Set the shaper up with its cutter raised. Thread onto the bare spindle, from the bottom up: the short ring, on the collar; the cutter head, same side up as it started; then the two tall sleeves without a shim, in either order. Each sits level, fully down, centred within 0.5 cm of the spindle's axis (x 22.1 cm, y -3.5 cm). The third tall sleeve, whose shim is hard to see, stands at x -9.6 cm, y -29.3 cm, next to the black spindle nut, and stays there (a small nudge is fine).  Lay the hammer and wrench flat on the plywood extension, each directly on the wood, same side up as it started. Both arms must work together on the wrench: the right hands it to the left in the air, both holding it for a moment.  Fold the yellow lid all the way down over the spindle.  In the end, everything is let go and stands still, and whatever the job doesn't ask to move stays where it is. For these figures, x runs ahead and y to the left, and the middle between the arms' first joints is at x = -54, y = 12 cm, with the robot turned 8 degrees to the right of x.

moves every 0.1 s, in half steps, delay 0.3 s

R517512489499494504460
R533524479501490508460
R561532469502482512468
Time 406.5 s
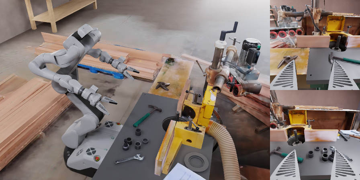C534 R462773581587536465463499407119e319724657 L505778703585539466463499407119e355719763

R579538460501476515492
R595542452502474516500
R600546448501472519500
R603544443501470519500
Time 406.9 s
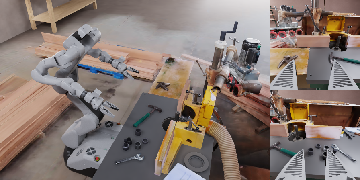C534 R469780576586544474472497404069e326740645 L505778703585539466463499407119e355719763

R602544441499470520500
R600544436499472520500
R599546438499472522500
R591542435499474520500
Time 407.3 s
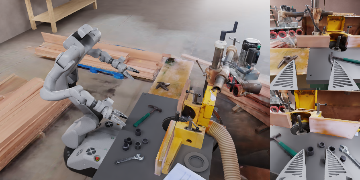C534 R487793567582557492492497400066e349762613 L505778703585539466463499407119e355719763

R584534433498476518500
R571520444498482511500
R560506448498486507500
R535496468499492503500
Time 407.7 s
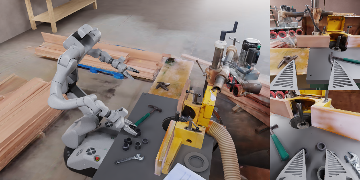C534 R504806558571570509513500401066e371760584 L505778703585539466463499407119e355719763

R516484475
R505492492
R503498497
R503498497
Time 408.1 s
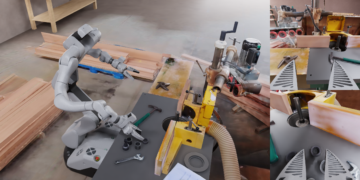C534 R513809551566573515522501402066e383754573 L505778703585539466463499407119e355719763

hold
hold
hold
hold
R512514504
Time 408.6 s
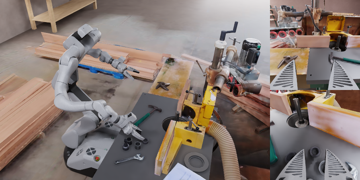C534 R513808551567573515522500402066e384754573 L505778703585539466463499407119e355719763

R524528506
R532534505
R531530504
R527522503
R517518500
R510518498
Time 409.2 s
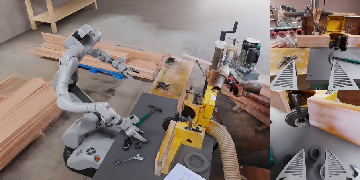C534 R517814552566573515522500402066e387755575 L505778703585539466463499407119e355719763

R506518500
R504510501
R504508499
R501510497
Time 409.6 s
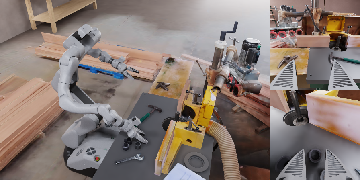C534 R520819553566573515522500402066e390756576 L505778703585539466463499407119e355719763

R501512497
R502512499
R500512500
R502510499
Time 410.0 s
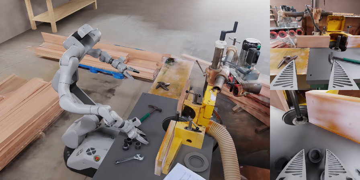C534 R521821553567573515522500402066e390757577 L505778703585539466463499407119e355719763

R499508498
hold
hold
hold
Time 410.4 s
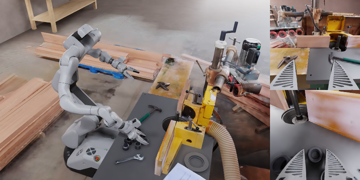C534 R521823553567573515522500402066e390757577 L505778703585539466463499407119e355719763

R499500498498502501460
R499500498498502501460
R498502501500500500460
R498504501500500500460
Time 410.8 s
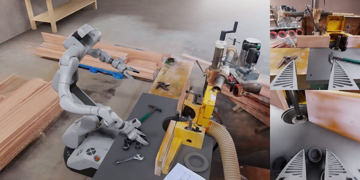C534 R521823552567573515522500402056e390757577 L505778703585539466463499407119e355719763

R498502501500500500460
R498502501501500502460
R498480501
R498458501
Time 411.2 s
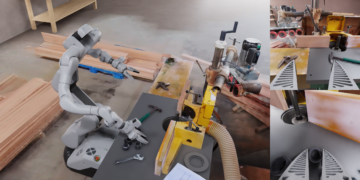C534 R521822552567573515522500402044e390757577 L505778703585539466463499407119e355719763

R521434516499504498490
R540422534501508496490
R565426561502512493490
R579434575501514491490
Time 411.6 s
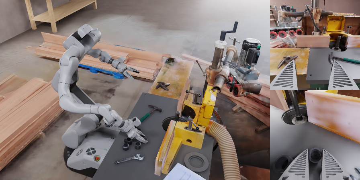C534 R520818552566574514521500402044e391757577 L505778703585539466463499407119e355719763

R585438588503514490490
R588436583501516491490
R589434585501516491490
R589432587503514490490
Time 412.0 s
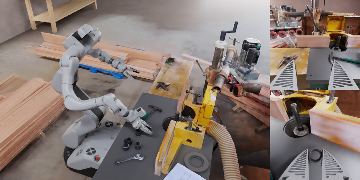C534 R532807563569572507511499401044e400760584 L505778703585539466463499407119e355719763

R587434587503514490490
R587434587502516493490
R579440577502514495490e572470533
R581438564500516494490e575468560
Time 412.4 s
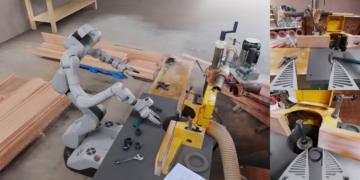C534 R548797579573569499499499400044e416762599 L505778703585539466463499407119e355719763

R568444563502510493490
R549458552502508495490
R529472528
R514484516e508494499
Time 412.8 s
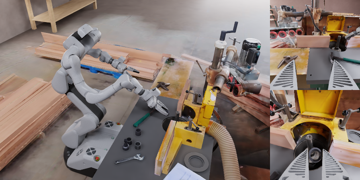C534 R562788592574566491489500401044e428757609 L505778703585539466463499407119e355719763

R506488500e500498489
R506488498
R506490500
R505490502
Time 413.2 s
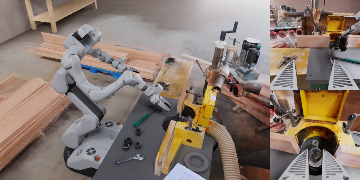C534 R566785597575566490486501401044e432755615 L505778703585539466463499407119e355719763

R505492502
R503494501
R501496502
hold
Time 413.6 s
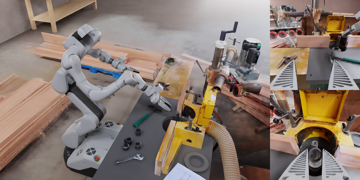C534 R566784597575565489486501401044e432755614 L505778703585539466463499407119e355719763

hold
hold
hold
R521504499
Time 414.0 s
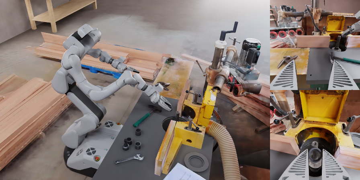C534 R567783597575565490486501401044e433754614 L505778703585539466463499407119e355719763

R541506496
R554506491
R555504486
R543502489e524476478
R532502488e515482477
R526506484
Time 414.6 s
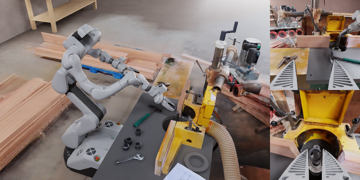C534 R575785598575565490486501401044e437751612 L505778703585539466463499407119e355719763

R517510489
R509514497
R504516494
R504514494
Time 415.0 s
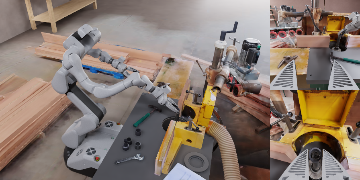C534 R581786596575565490486501401044e440748609 L505778703585539466463499407119e355719763

R502512495
R501512497498500507490
R500514500500500511490e524474489
R501508502501498508490e519476487
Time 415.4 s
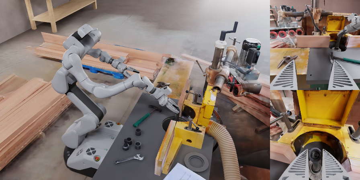C534 R582789596575565490486501401044e440747609 L505778703585539466463499407119e355719763

R500510500502498510490
R500514500501500515490
R501508504502500512490
hold
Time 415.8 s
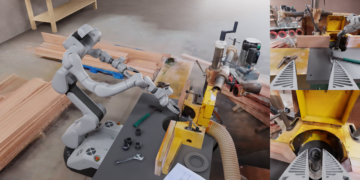C534 R582790595572569490486500401044e443744608 L505778703585539466463499407119e355719763

Re501496491
R496502501e498500490
hold
hold
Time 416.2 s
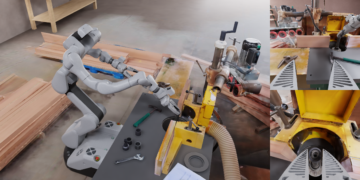C534 R583792596568573490486500401044e447739609 L505778703585539466463499407119e355719763

hold
R498516501
R496528501
R496546499
R496560499
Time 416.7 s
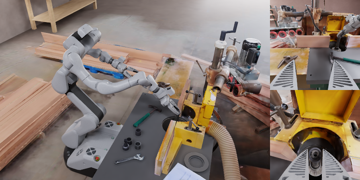C534 R583792596568573490486500401044e447739608 L505778703585539466463499407119e355719763

R496566499
R496566499
R496566499
R496564499
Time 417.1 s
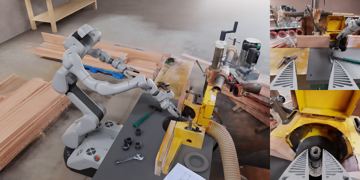C534 R583800596568573490486500401044e446741608 L505778703585539466463499407119e355719763

R496542499
R496536499
R498540501
R496540499
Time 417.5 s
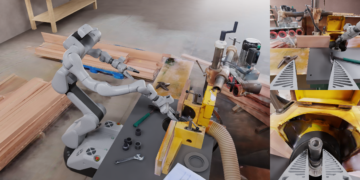C534 R583811596568573491486500401044e444743608 L505778703585539466463499407119e355719763

R497528499
R497524499
R498522501
R498520501
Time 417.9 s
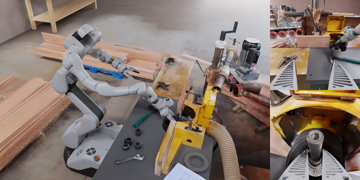C534 R582817596568573491486500401044e444744609 L505778703585539466463499407119e355719763

R497518499
R497512499
R498512501
R498514501
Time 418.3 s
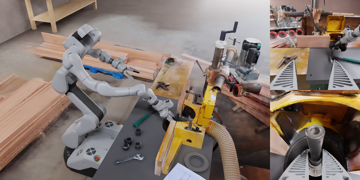C534 R582820596568573491486500401044e444744610 L505778703585539466463499407119e355719763

R498514501
R498512501
R498508501
R498506501
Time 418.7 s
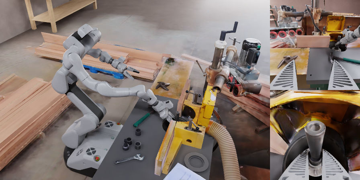C534 R582822596568573491486500401044e444744610 L505778703585539466463499407119e355719763

R498504501
hold
hold
hold
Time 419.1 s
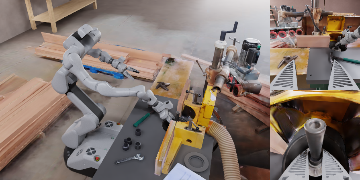C534 R582823596568573490486500401044e444744611 L505778703585539466463499407119e356720763

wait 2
R497504499500500500519 L519510512501502504466
R497504499500500500519 L538518522504506505466
R482484502500500500518 L565526532505510507485
R465464504 L583536542505514509500
R434450499 L598538545506514511500
R412442498 L605538547506516511500
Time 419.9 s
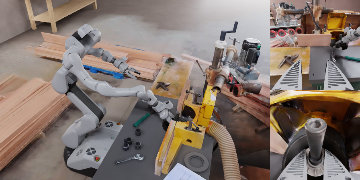C534 R582822596568573491486500401059e443745610 L510781707583543464460500408082e361726765

R389454483497504497500 L607538548508516510500
R376468471495508493500 L609538554509516512500
R365484464498510494500 L607538554509516512500
R367486463498510494500 L609538558509516512500
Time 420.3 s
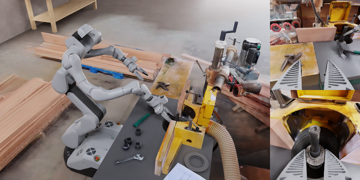C534 R570809596569572490485501401061e432754606 L528791718575552459451500413083e382742774

R367486463496510495500 L604536556509514512500
R366484466496508495500e373532485 L600532553508514510500
R368482465498508494500e368520478 L582522543507512506500
R371478456495510493500 L565514538508508504500
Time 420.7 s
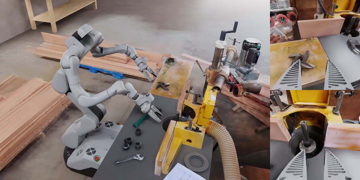C534 R546801588573567484478500402061e410765605 L548801729564562454442500419083e410744784

R371478462497510492500 L537504519504504501500
R371480467497510492500 L516494509
R375482471498508494500
R379484472498508494500
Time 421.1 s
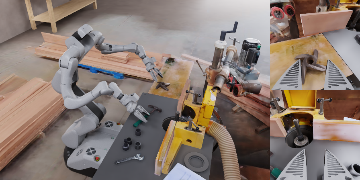C534 R521794580575562477472499404061e385769603 L561807737557567452436499423083e429739789

R403488480499506496500e375460503
R424494485499506498500e401460504
R460500495
R484504502
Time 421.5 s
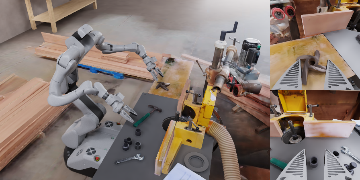C534 R498788572577556471466500406061e359765604 L562806737557567452436500423083e431738789

R497500497
R499496496
R499496496
R499496496
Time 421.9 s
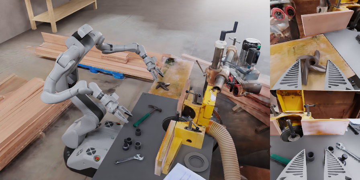C534 R491788572577556470464500407061e349761604 L562806737557567452436500423083e431738789

R499498496
R499498496
hold
hold
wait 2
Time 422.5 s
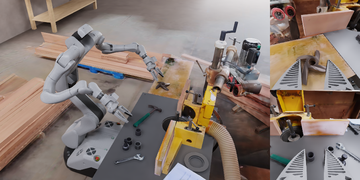C534 R491788572577556470464500407061e348761604 L562806737557567452436500423083e431738789

L515514494
L527526488
L535530485
L536524487
L530520489500500500500
L521518492
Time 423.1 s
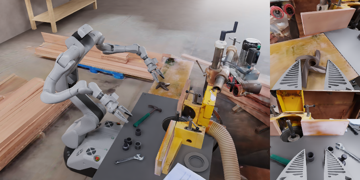C534 R491788571577556470464500407061e348761604 L565810736557567452436500423083e434739787

L514518497
L508518497
L503512497
L501510497
